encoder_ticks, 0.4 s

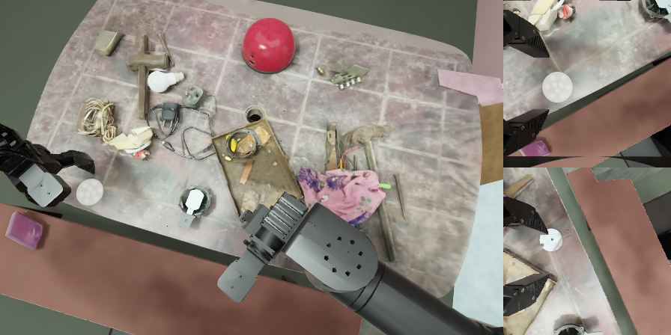R joints -79 -70 95 -135 12 2 83, 300 -180 73, -2 1 -100, 40 92 1, 67. L joints 41 102 26 -138 1 26 -70, 301 287 73, 0 0 -100, -86 50 0, 87. Camera 270 -168 761, 25 8 -97, 25 -97 -1
1144,1257,3128,516,2187,2072,2989,67,2518,3211,2349,483,2064,2345,1255,87

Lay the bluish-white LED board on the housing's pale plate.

1145,1207,3132,501,2200,2047,2979,64,2518,3211,2349,483,2064,2345,1255,87
